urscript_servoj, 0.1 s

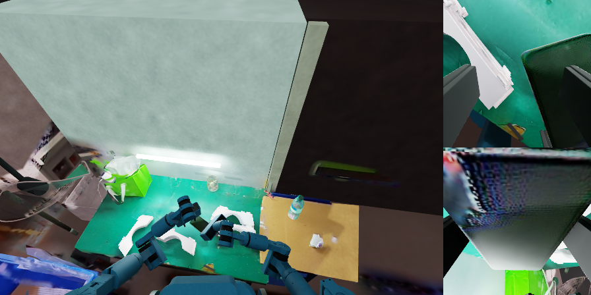R joints 142 -102 22 88 33 -88 30, 442 44 150, 30 39 -87, -78 63 1, 71. L joints -128 -103 145 -98 -23 127 -98, 469 143 190, 10 5 -99, 51 -86 1, 55. Camera -45 -48 1334, 69 0 -72, -2 -100 -1
servoj([2.4815, -1.7867, 0.3763, 1.5392, 0.5812, -1.5349, 0.5279]) # right
rq_move(4) # right
servoj([-2.2425, -1.7980, 2.5363, -1.7045, -0.3941, 2.2211, -1.7082]) # left
rq_move(59) # left

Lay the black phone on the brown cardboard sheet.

servoj([2.4495, -1.6601, 0.4052, 1.6905, 0.5867, -1.5807, 0.5419]) # right
rq_move(49) # right
servoj([-2.2549, -1.7175, 2.5718, -1.7947, -0.4550, 2.2101, -1.5420]) # left
rq_move(63) # left
